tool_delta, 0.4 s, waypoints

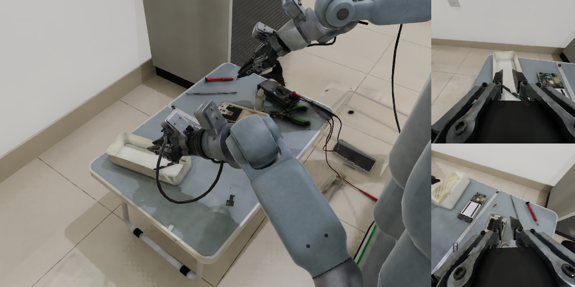R 70 582 814, -70 70 10, 12 -3 99, 19. L -150 617 570, -75 51 42, 48 -2 88, 20. Camera 703, 0 73 68, 100 0 0

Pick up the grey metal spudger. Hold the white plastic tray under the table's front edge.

R494551592513474488498 L486549511511488495499
